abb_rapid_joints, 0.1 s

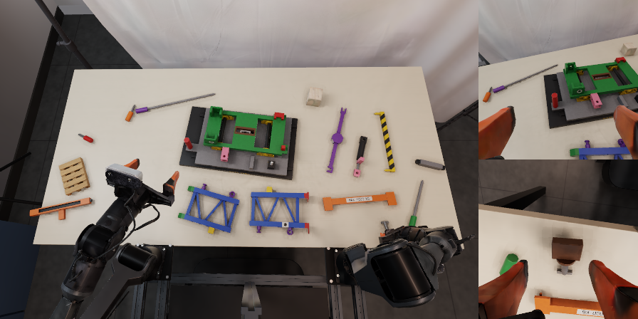R joints -69 77 -25 9 40 98, 78 -458 67, 12 -6 -99, -10 99 -8, 66. L joints -13 36 -36 5 36 -6, 214 231 292, 83 -26 -49, -30 -95 -1, 98. Camera 2 -3 980, 33 3 -94, 2 -100 -3
T_ROB_R: MoveAbsJ [-68.7,76.9,-25.2,8.5,40.4,98.1], vmax, fine, tool0;
T_ROB_R: g_MoveTo 65.8;
T_ROB_L: MoveAbsJ [-13.4,36.3,-35.8,5.2,36.2,-5.9], vmax, fine, tool0;
T_ROB_L: g_MoveTo 98.0;

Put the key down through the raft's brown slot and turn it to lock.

T_ROB_R: MoveAbsJ [-68.6,77.1,-24.1,8.5,40.7,98.5], vmax, fine, tool0;
T_ROB_L: MoveAbsJ [-13.3,36.2,-35.8,5.3,35.7,-5.9], vmax, fine, tool0;
T_ROB_L: g_MoveTo 99.1;
